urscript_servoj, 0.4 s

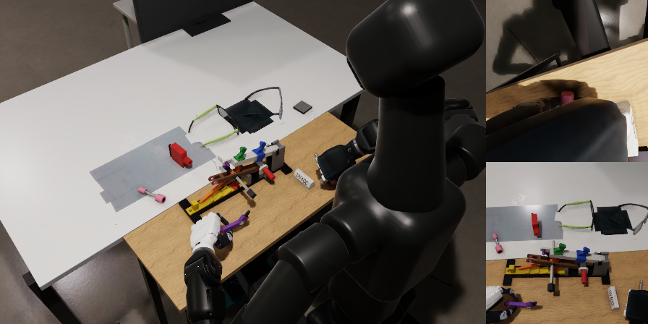R joints -37 -54 61 -37 -52 -3 48, 295 -178 7, -1 -16 -99, 28 95 -15, 15, tips -31 89 169, -32 130 175, -33 99 117, -52 101 114, -69 103 109. L joints 1 42 -16 -28 18 11 -22, 321 172 32, 11 -71 -70, 95 -13 27, 10, tips -7 93 171, -7 129 182, 6 98 122, 25 101 123, 44 103 122. Camera -267 552 1054, 55 -39 -74, -58 -81 0
servoj([-0.6474, -0.9509, 1.0562, -0.6461, -0.9004, -0.0492, 0.8307]) # right
rq_move(216) # right
set_thumb([-0.031, 0.089, 0.169]) # right
set_index([-0.032, 0.130, 0.175]) # right
set_middle([-0.033, 0.099, 0.117]) # right
set_ring([-0.052, 0.101, 0.114]) # right
set_little([-0.069, 0.103, 0.109]) # right
servoj([0.0234, 0.7403, -0.2740, -0.4818, 0.3104, 0.1990, -0.3883]) # left
rq_move(230) # left
set_thumb([-0.007, 0.093, 0.171]) # left
set_index([-0.007, 0.129, 0.182]) # left
set_middle([0.006, 0.098, 0.122]) # left
set_ring([0.025, 0.101, 0.123]) # left
set_little([0.044, 0.103, 0.122]) # left

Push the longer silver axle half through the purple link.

servoj([-0.6474, -0.9509, 1.0557, -0.6455, -0.8990, -0.0493, 0.8303]) # right
rq_move(255) # right
servoj([0.0021, 0.7484, -0.2467, -0.5168, 0.2961, 0.2209, -0.3916]) # left
rq_move(255) # left
